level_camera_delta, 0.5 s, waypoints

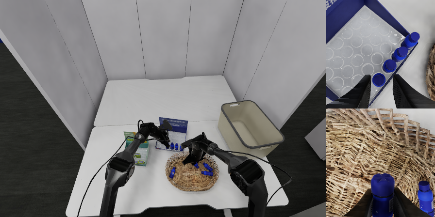R 155 904 433, -1 100 0, 89 1 46, 22. L 0 875 574, 45 86 24, 48 -1 -88, 27. Camera 994, -2 72 69, 100 3 0

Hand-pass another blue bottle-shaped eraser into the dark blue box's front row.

R445446483471562544478 L482431398501503484501
